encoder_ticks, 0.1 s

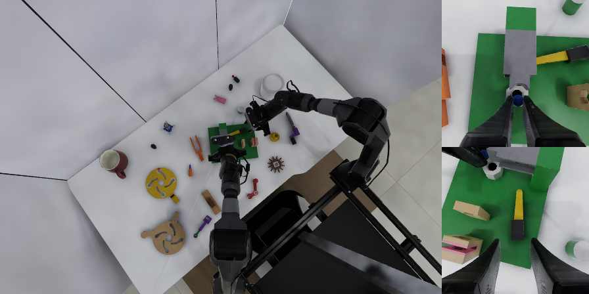R joints 14 117 -68 45 38 -95, 383 -127 63, 15 49 -86, 96 -29 0, 32. L joints -41 119 -70 22 15 -31, 374 6 50, 43 -27 -86, -49 -87 3, 10. Camera 240 140 1022, 15 -12 -98, -63 -78 0
2202,3374,1279,2554,2483,964,32,1576,3404,1250,2302,2219,1694,10

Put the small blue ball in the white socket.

2202,3374,1279,2554,2483,964,32,1578,3422,1231,2289,2229,1709,0
